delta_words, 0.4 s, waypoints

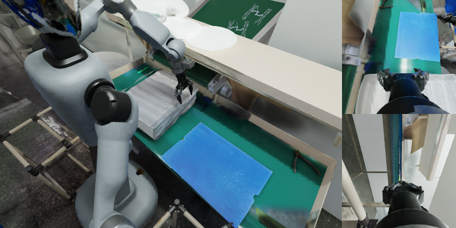R 274 903 165, 86 0 50, -1 -100 1, 2. L 102 726 762, 26 94 -21, -63 0 -78, 102. Camera 912, 1 75 67, 100 -1 0

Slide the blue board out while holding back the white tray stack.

R left 2 down 4 ccw 1 open 22 L right 1 up 3 near 7 tipnear 1
